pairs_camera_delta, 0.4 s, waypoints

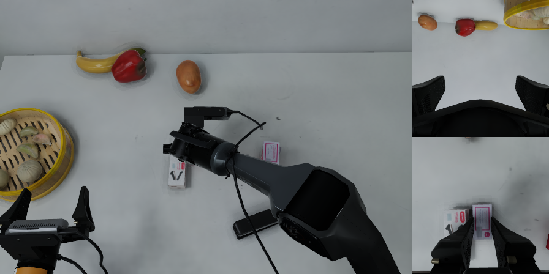R -18 33 881, 4 10 99, 100 1 -4, 31. L -271 105 663, -1 -80 60, -100 5 5, 100. Camera 830, -3 -43 -90

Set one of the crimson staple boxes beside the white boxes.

R: position x=-1 y=+1 z=+0 rotation rx=+0.0 ry=+0.0 rz=-0.1 grip=+15 | L: position x=+0 y=+0 z=+0 rotation rx=+0.1 ry=+0.0 rz=+0.0
